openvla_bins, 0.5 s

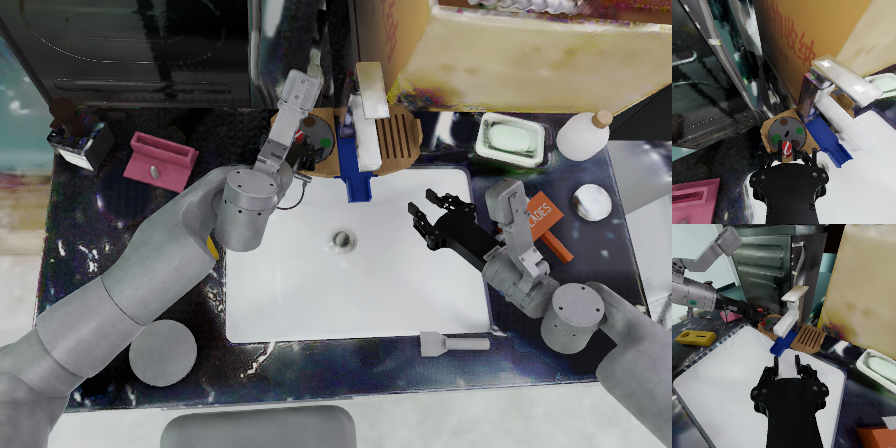R 134 -28 818, -62 -58 53, 78 -55 31, 30. L -61 -133 868, 18 -47 86, 94 35 0, 16. Camera 1012, 13 -34 -93

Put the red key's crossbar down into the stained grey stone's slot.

128 128 128 128 128 128 107 135 106 142 129 129 134 0
